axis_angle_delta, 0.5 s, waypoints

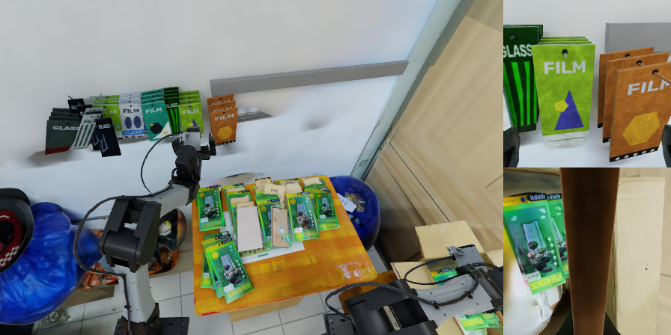R 76 -605 168, 21 -68 -70, -2 -72 69, 8. L 576 213 244, 100 4 0, 4 -100 1, 97. Camera -84 39 869, 63 -3 -77, -2 -100 2

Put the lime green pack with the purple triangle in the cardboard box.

right position: -2.7 -7.7 -8.2; rotation: -0.10 0.98 -0.19 9.7; gripper: 0.2
left position: 8.3 2.2 0.0; rotation: 0.32 0.15 0.94 9.3; gripper: 9.8
